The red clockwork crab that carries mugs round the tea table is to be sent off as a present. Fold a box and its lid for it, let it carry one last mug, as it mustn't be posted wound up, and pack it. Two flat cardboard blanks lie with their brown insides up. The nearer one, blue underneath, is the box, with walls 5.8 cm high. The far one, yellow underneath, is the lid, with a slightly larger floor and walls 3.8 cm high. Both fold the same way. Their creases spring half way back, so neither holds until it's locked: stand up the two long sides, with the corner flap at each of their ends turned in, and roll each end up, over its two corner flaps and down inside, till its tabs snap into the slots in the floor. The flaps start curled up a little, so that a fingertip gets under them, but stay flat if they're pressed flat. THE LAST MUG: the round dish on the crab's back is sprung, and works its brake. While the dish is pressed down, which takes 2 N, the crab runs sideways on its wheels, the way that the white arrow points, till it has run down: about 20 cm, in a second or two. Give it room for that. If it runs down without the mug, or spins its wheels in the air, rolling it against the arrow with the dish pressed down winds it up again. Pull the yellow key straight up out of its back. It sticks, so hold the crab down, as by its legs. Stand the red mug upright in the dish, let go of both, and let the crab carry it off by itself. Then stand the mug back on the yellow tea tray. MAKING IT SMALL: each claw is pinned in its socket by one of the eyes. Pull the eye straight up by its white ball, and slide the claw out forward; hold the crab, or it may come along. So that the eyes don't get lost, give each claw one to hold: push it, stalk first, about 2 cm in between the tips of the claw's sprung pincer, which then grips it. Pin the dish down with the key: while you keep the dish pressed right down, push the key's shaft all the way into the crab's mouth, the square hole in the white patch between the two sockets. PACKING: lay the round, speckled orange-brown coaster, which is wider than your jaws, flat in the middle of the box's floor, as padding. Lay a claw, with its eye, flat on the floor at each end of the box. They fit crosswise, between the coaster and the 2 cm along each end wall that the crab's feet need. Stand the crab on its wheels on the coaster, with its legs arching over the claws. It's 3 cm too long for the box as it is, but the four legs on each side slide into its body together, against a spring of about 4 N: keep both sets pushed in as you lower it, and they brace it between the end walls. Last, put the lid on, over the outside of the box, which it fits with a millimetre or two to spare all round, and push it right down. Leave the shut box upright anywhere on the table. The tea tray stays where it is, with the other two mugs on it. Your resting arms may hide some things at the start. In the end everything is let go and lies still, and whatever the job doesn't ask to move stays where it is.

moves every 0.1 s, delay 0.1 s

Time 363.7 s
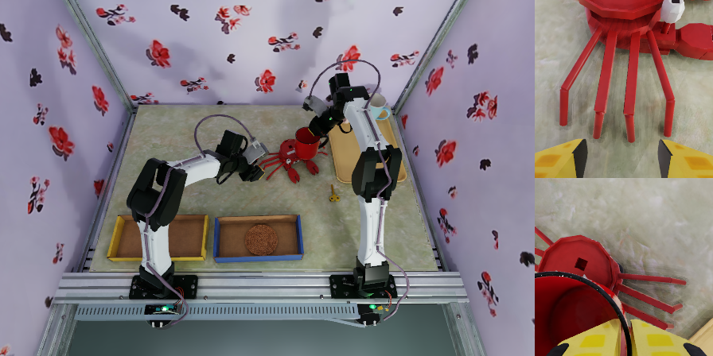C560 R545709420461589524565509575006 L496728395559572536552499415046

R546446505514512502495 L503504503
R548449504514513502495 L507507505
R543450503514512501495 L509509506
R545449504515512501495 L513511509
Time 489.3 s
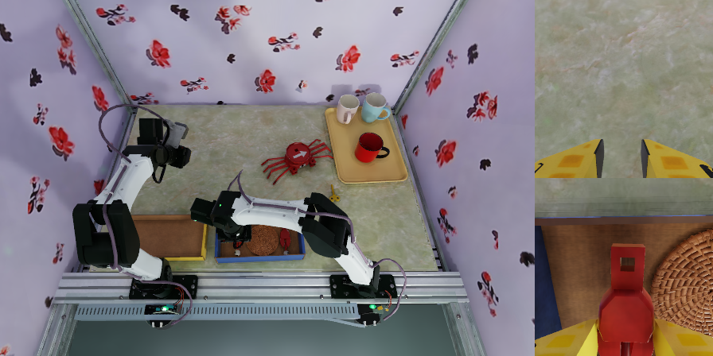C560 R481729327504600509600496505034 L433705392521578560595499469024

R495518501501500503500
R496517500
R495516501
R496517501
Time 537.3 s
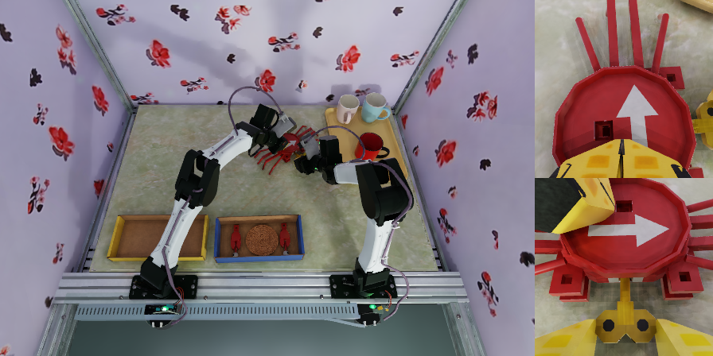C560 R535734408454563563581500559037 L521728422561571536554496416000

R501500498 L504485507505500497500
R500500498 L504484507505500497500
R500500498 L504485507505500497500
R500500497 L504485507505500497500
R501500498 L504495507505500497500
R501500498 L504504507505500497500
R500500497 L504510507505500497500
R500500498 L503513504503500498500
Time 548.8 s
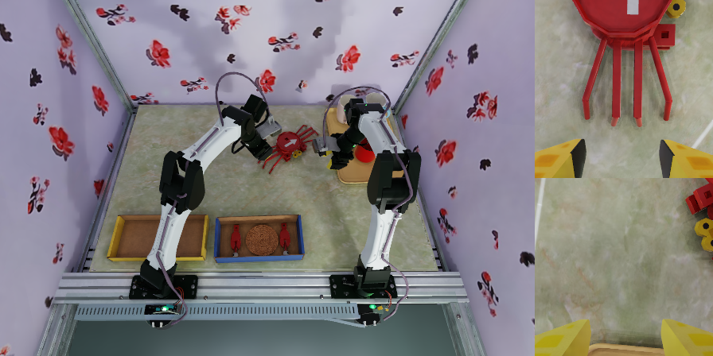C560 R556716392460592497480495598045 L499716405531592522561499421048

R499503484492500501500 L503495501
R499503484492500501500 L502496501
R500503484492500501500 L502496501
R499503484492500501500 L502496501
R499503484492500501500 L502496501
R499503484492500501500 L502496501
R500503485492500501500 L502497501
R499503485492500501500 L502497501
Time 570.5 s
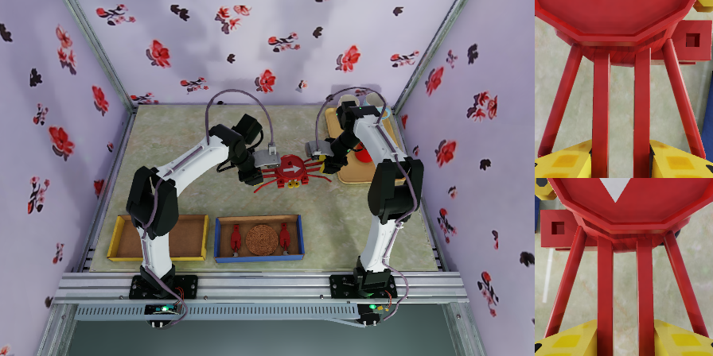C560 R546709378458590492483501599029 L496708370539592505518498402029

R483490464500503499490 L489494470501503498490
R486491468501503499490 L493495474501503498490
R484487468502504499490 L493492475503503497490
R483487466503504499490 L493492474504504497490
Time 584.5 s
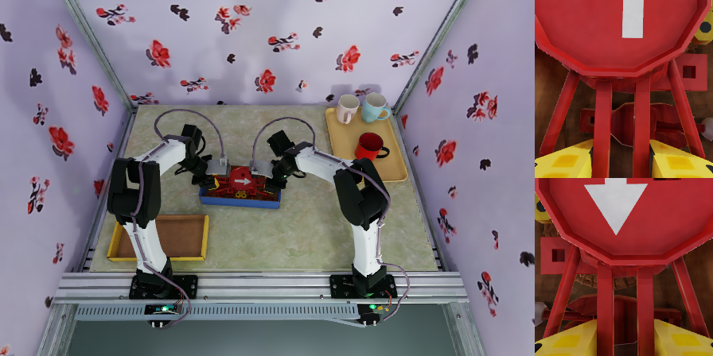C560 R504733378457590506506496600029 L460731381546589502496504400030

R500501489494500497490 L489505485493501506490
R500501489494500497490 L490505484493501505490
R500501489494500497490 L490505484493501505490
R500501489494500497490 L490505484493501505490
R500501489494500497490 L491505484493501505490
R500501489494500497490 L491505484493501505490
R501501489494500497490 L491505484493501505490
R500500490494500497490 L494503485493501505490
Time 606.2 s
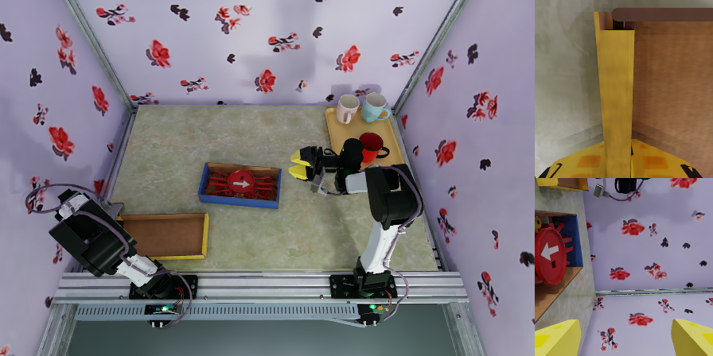C560 R521697377400500497500400502058 L381738327501600499600499505008

L500499502501502500495
L500499501501502500495
hold
hold
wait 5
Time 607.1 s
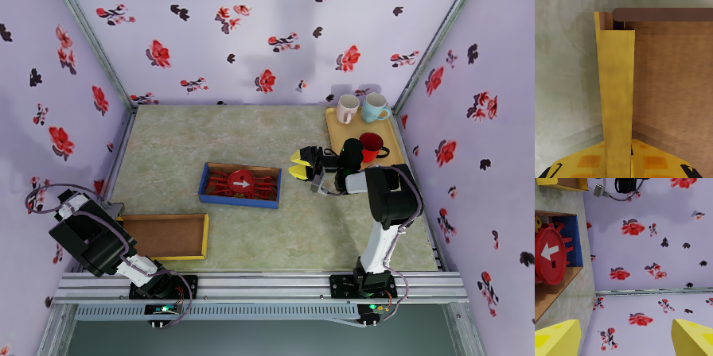C560 R521697377400500497500400502058 L381738327501600499600499505008

hold
hold
hold
hold
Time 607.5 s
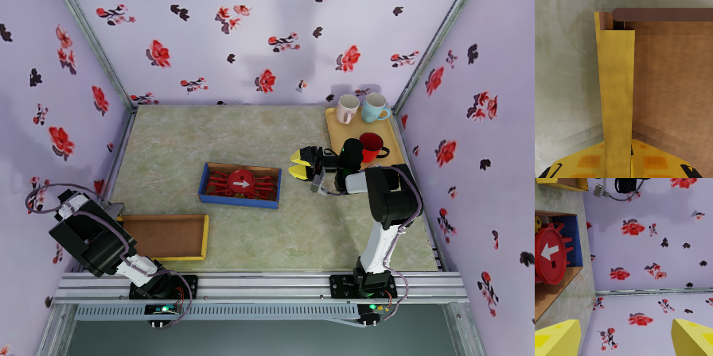C560 R521697377400500497500400502058 L381738327501600499600499504008

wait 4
L500484507
L500469513
L500452517
L500440519
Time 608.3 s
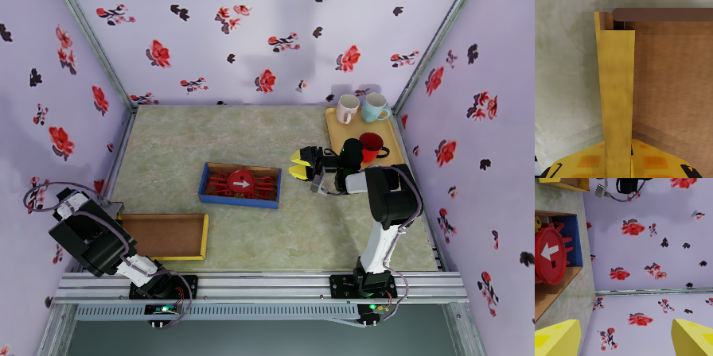C560 R521697377400500497500400502058 L381734328501600500600499503008

L505436513
L511436506497498496493
L524445508496498495493
L534454512496498495493
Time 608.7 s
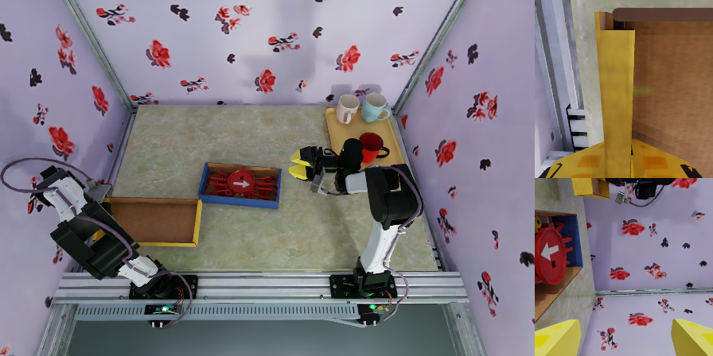C560 R521697377400500497500400502058 L378716335497600503600503501008

L545470516496497495493
L546479517496496496493
L533485511497494497493
L531486513499493499493
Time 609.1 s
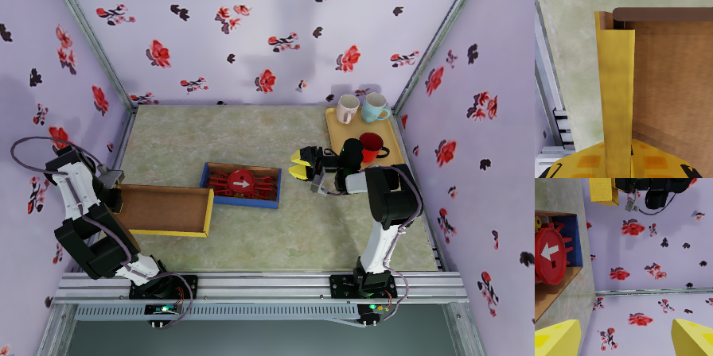C560 R521697377400500497500400502058 L389709341501600500600499497008

L531485517500493500493
L526486516500494500493
L528485518500495500493
L530486520500493500493
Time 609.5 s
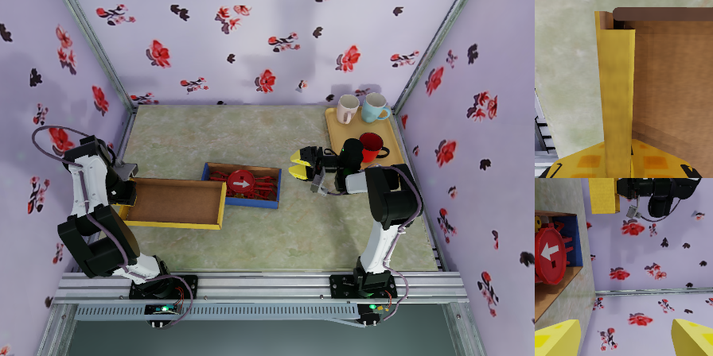C560 R521697377400500497500400502058 L398707346501600500600499498008

L525489516499494500493
L529491518499495499493
L529493520498494499493
L524493517498494499493
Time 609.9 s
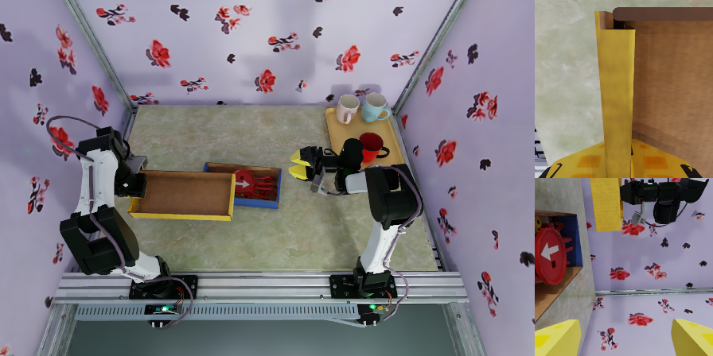C560 R521697377400500497500400502058 L406705352500600502600500499008

L528492520498495499493
L530492521498494499493
L525493517498495499493
L529494519498495500493
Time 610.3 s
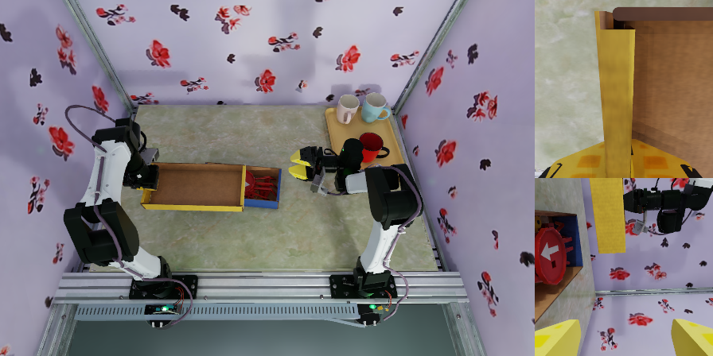C560 R521697377400500497500400502058 L414704358501600502600499499008

L530493520497494500493
L525493518498495500493
L526494517498495500493
L524495514497495500493
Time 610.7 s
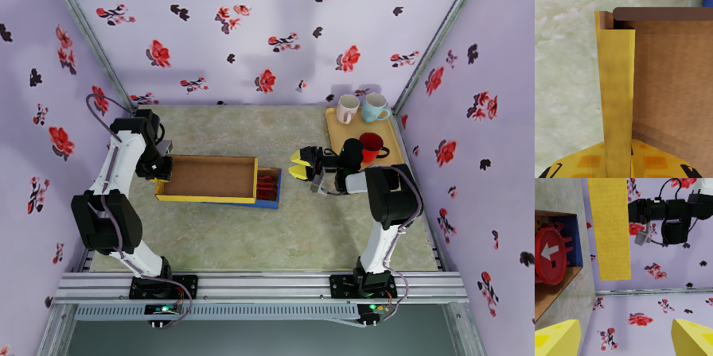C560 R521697377400500497500400502058 L423703365501600502600499500008

L525494516498495500493
L520496512498496500493
L516496508497496500493
L514496508497496500493
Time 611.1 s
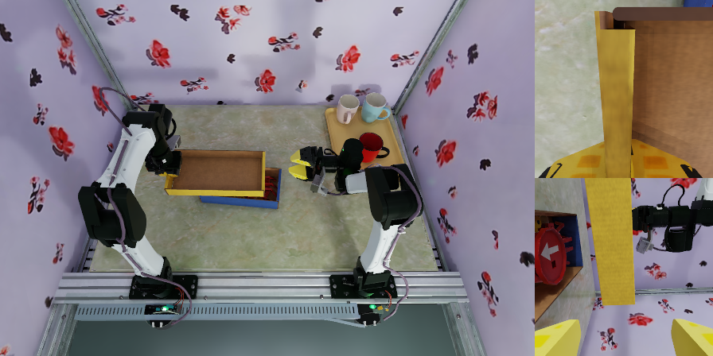C560 R521697377400500497500400502058 L428702369501600502600499501008

L516496509498497500493
L515497507498497500493
L514497506498497500493
L513497506498497500493
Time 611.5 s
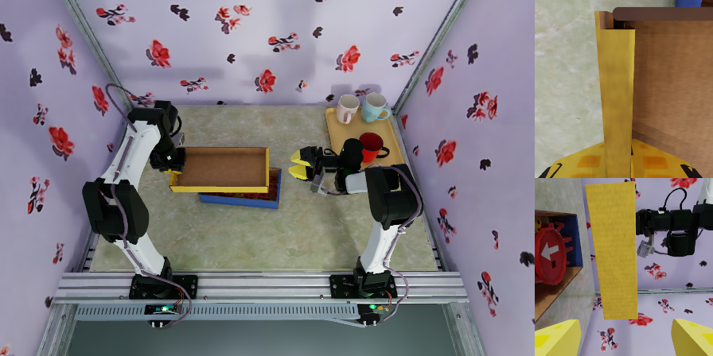C560 R521697377400500497500400502058 L431701371501600502600499502008

L513497506498498500493
L513497506497498501493
L511498505497498501493
L508499503497498501493
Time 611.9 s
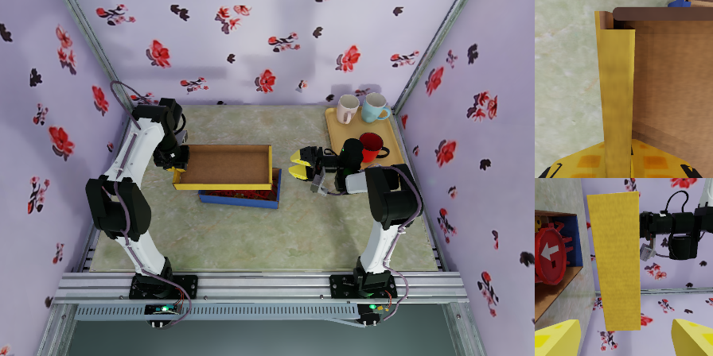C560 R521697377400500497500400502058 L434701373501600502600499502008

L506499500498498501493
L505498500498498501493
L504499500498498501493
L504499500498498501493
L505499500
L505498500
L504499500
L505498500
L505498500
L505499500
L505498501
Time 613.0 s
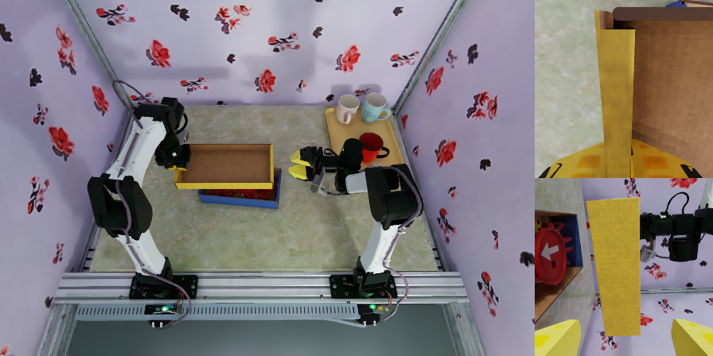C560 R521697377400500497500400502058 L435701373501600502600499503008

L505498501
R490502499500501500506 L504498501
R482504499500500500506 L505499501
R481504499 L505499501
R479504500 L505498501
R481502502 L505499501
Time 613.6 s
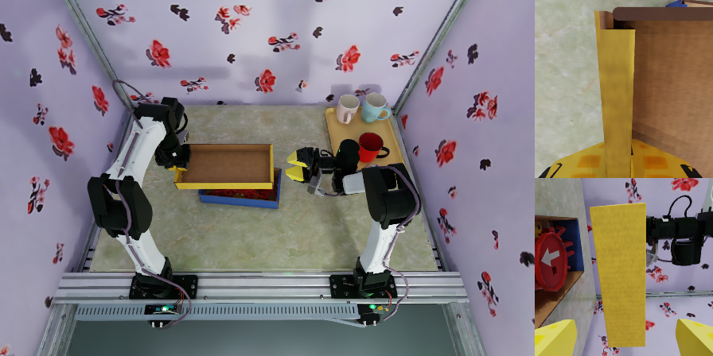C560 R518698376400500496500400503063 L435701373501600501600499503008

R482500504502503500500 L504498501
R484499504502503500500 L505498501
R486498505502503500500 L505499501
R487497505 L505499501
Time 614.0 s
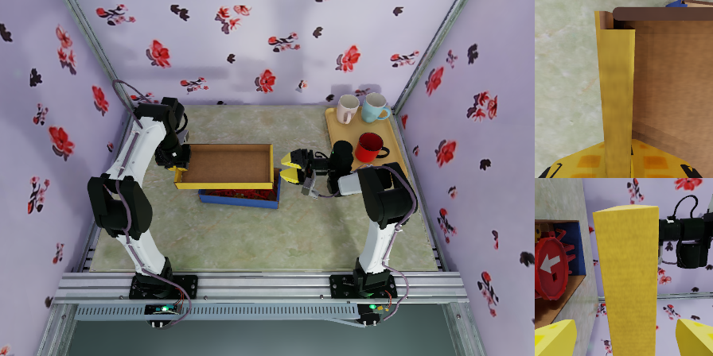C560 R513699376400501496499400504063 L435701373501600501600499503008

R486496505 L505498501
R485496505 L505498501
R487495505 L505498501
R490494506 L505499501
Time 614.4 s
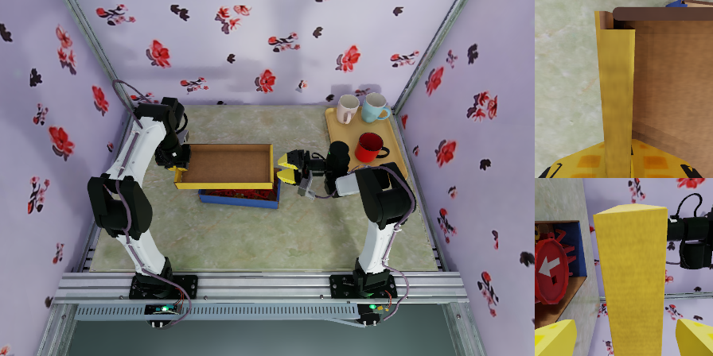C560 R511700375400501497499400504063 L435701373501600501600499503008

R492493506503501501500 L505498501
R493493506503501501500 L504499500
R493493505503501501500 L502500500
R494493505503501501500
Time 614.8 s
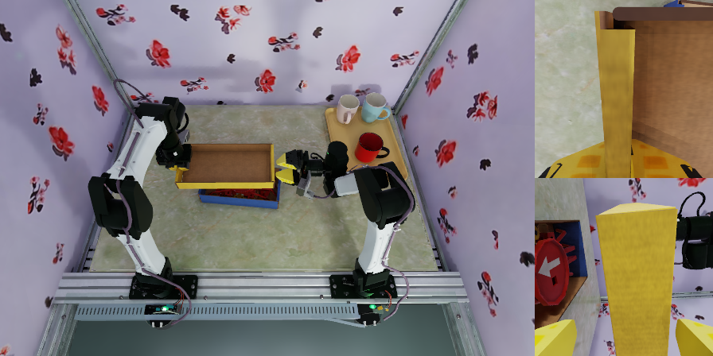C560 R510700376400501497499400505063 L435700373501600501600499503008

R494492505503501501500
R494492505503501501500
R494492505503501501500
R494492505503501501500
R494492505503501501500
R495493504
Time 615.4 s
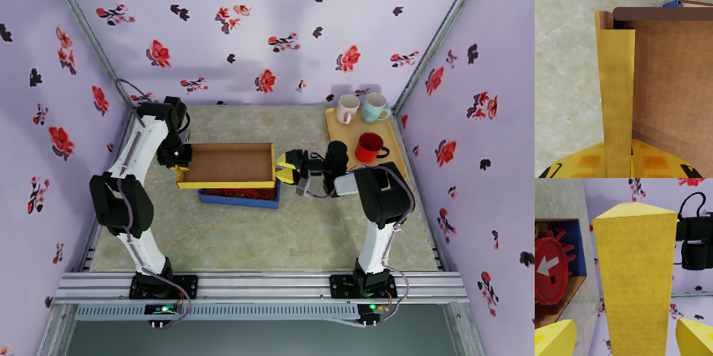C560 R510700376400501498499400504063 L436701374501600500600499504008

R496496502
R498498501
hold
hold
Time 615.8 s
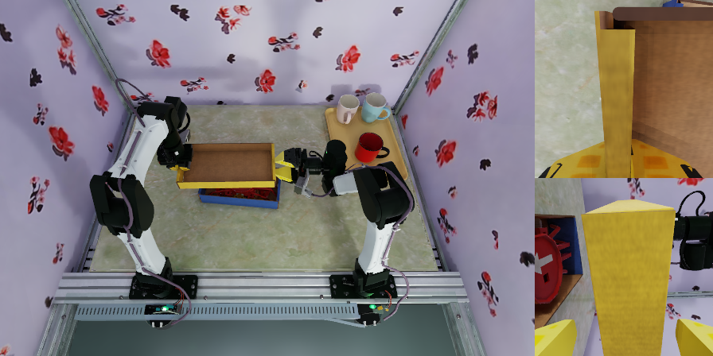C560 R509699377400501498499400503063 L436700373501600500600499505008

hold
R497498500
R495497500
R494497500
R494497500
R496499500
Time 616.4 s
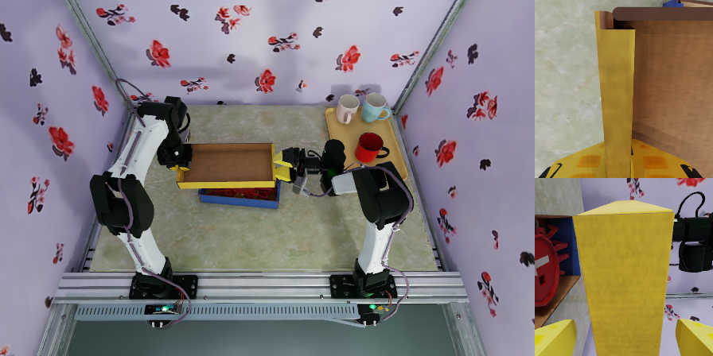C560 R507698377400500498500400502063 L436700373501600500600499504008

R498499501
R500500501500500500495
R500500501500500500495
R500500501499500500492
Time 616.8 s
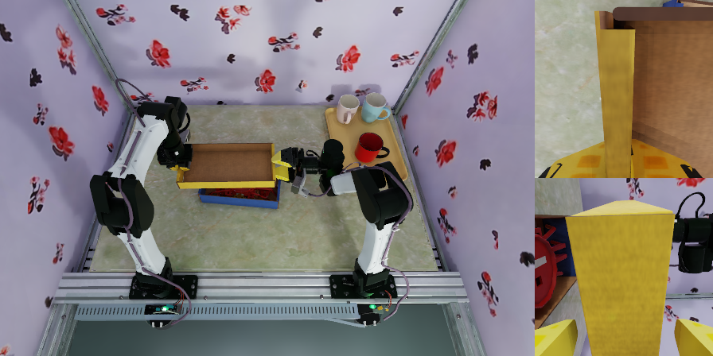C560 R506698377400500498500400501060 L436700373501600500600499504008

R500500501499500500492
R501500500499500500492
R500501500499500500492
R501501500499500499492
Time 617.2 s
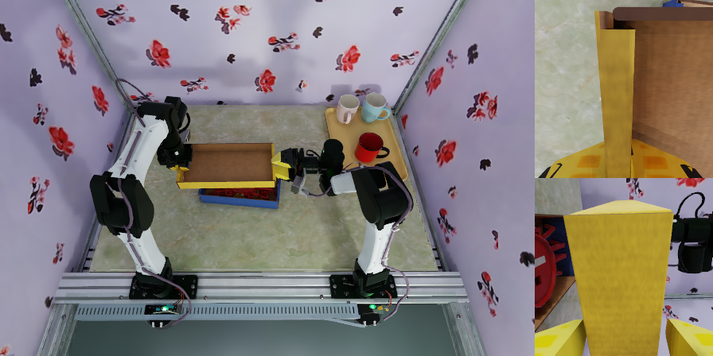C560 R506698377400500498500400501049 L436700373501600500600499504008

R501501500499500499492
R501501500499500500492
R501499500500500500492
R501499500501500500495
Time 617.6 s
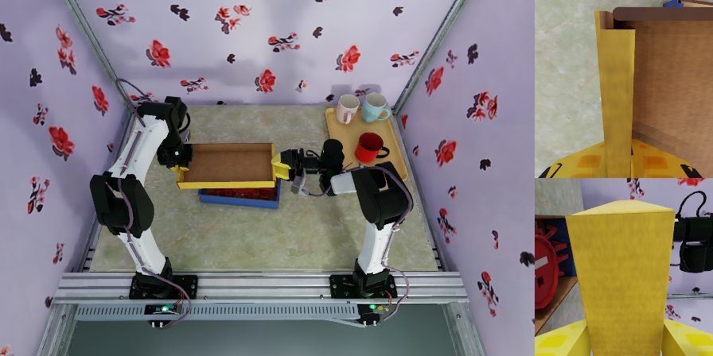C560 R506698377400501498499400502041 L436700373501600500600499504008

R500499500500500500495
R500499500500500500506
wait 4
L500501500
L500501500500500500523
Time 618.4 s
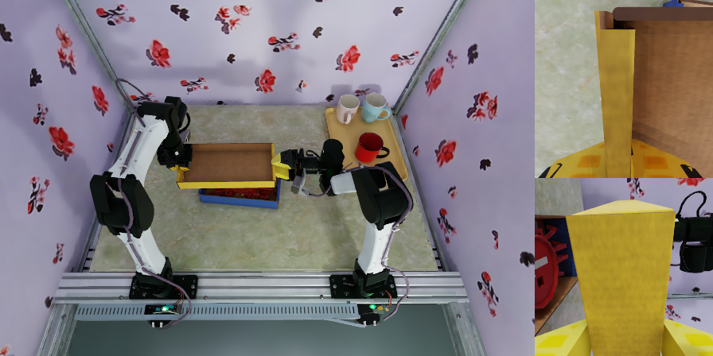C560 R506698377400501498499400502041 L436700373501600500600499504008

L500501500500500500523
L500501500500500500517
hold
hold
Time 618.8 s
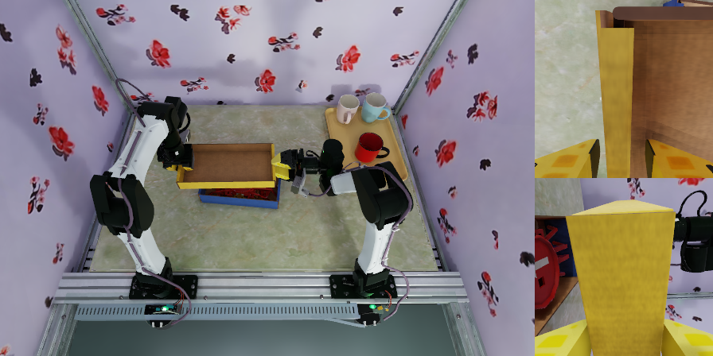C560 R506698377400501498499400503041 L436700373501600500600499504030

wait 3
L500486500503500499500
L500471500505500499500
L500461500506500499500
L489458494508500499500
L477463486509500500500
L475470483508500500500
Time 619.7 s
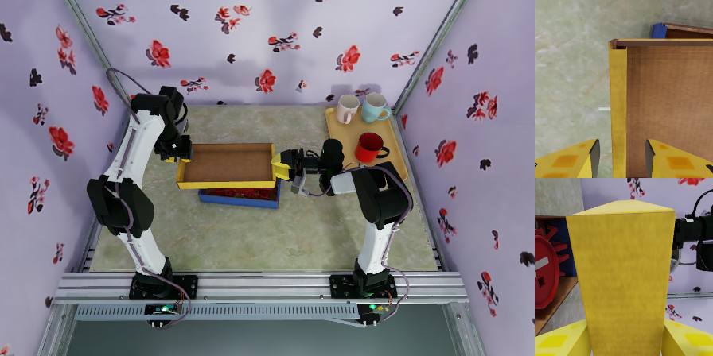C560 R506698377400501498499400503041 L436692376502600508600498504030

L464474481507499501500
L459482479503500502500
L457491479
L467496481
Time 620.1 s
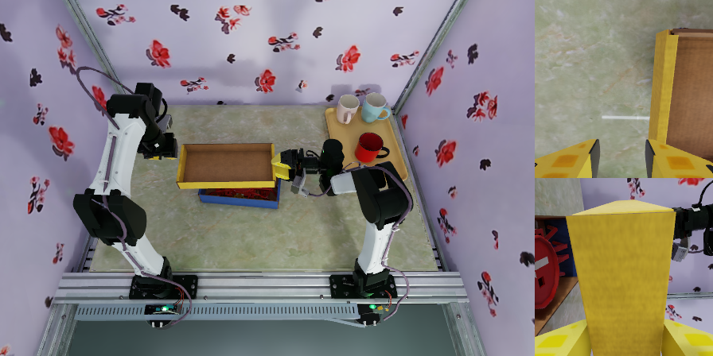C560 R506698377400501498499400503041 L426685373501599515600498506030

R501499500492500500500 L473496481499503502500
R501499500485500500500 L478495482500503502500
R501499500480500500500 L477493482501502502500
R500499500480500500500 L479493483
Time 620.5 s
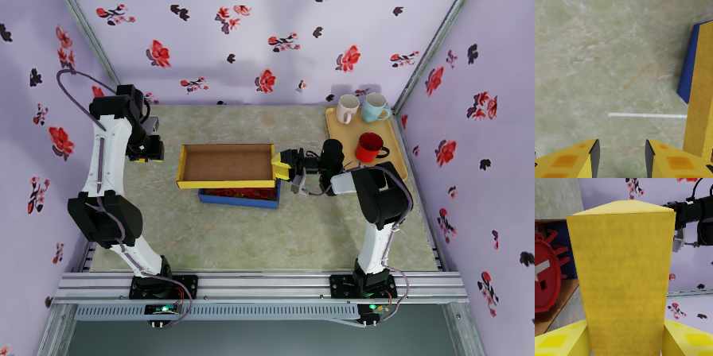C560 R506698377400501498499401510041 L417685371499599514600500506030

R500499500482500500500 L482494484
R501499500485500500500 L486495485
R501499500487500500500 L488496486
R500499500488500500500 L489496486
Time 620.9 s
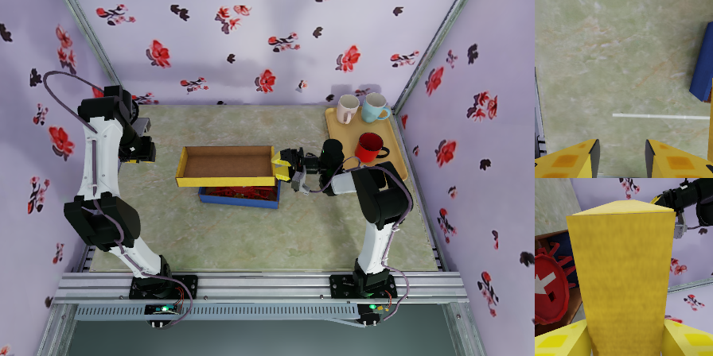C560 R506698377400501498499404527041 L412684370498599515600501505030

R500499500488500500500 L489495486
R501499500488500500500 L489495486501501501500
R501499500469500499500 L493495487
R500499500450500499500 L496495488
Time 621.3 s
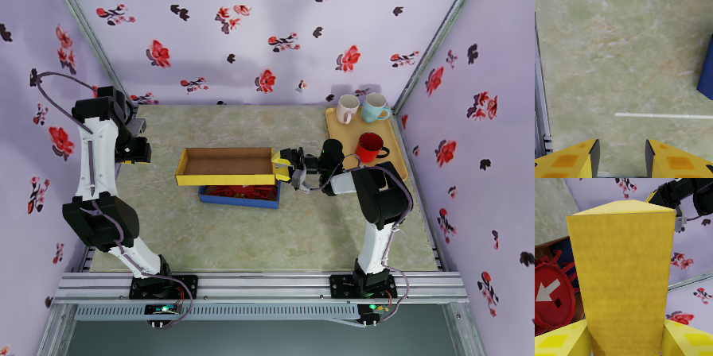C560 R506699377400501498498408538041 L409684369498599514600502505030

R501499500434500498500 L497496489
R501499500425500498500 L497496489
R501498500421500498500 L497496490
R501499500419500498500 L497495490
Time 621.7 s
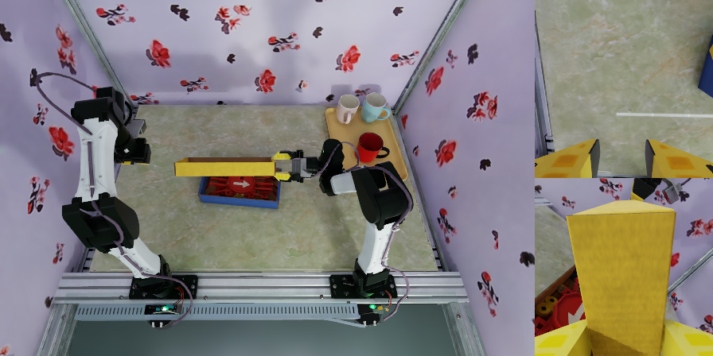C560 R506699376400501498498444583041 L409684368498599514600502504030

R501499500418500498500 L497495490
R501498500418500498500 L497495490
R501499500418500498500 L497495490
R501498501418500498500 L497495490
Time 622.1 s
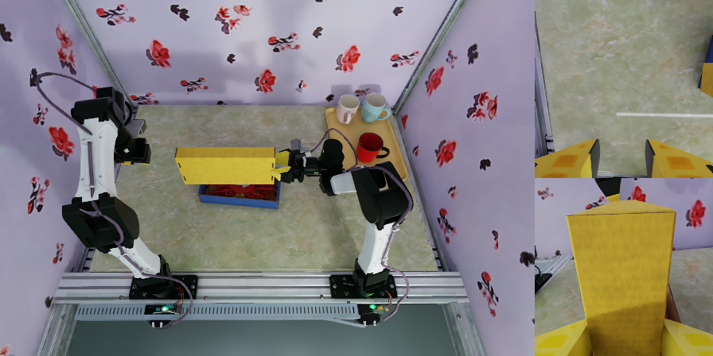C560 R506699375400501497498519598041 L409684368498599514600502504030

R501498501418500498500 L497496492
R501498501418500498500 L499498495
R501499501418500498500 L500501498
R501499501418500498500 L500503499
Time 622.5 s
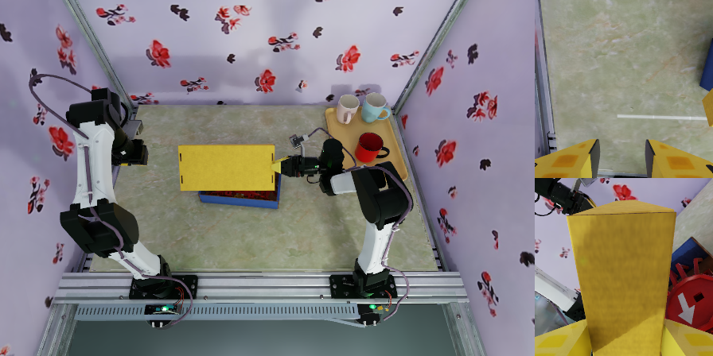C560 R506698375400501497499583556041 L408682366497599516600502504030

R501499501441500498500 L500502499
R501500501464500499500 L500502499
R501500501482500500500 L500502499
R501499501491500500500 L500502499
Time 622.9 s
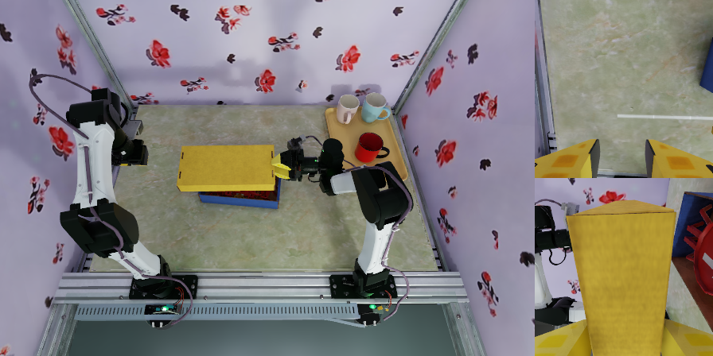C560 R506698375400501497501600503041 L408682366497599516600502504030

R501499501496500500500 L500502499
L500502499
L500502499
L500502499
